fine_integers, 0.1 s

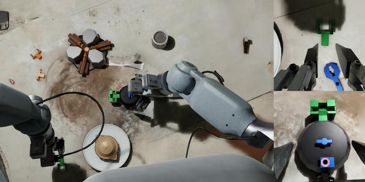R 343 16 31, 5 57 -82, 99 -10 -1, 92. L 156 297 51, -37 1 -93, 1 100 0, 27. Camera 117 19 1204, 20 -3 -98, -14 -99 0
34350,1625,3142,-19793,-17866,-6105,9243,15616,29699,5092,-70,-27621,-65,2720

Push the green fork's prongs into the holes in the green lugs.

34503,1628,3060,-19751,-17878,-6262,9277,15451,29571,3707,-434,-27613,-129,2780
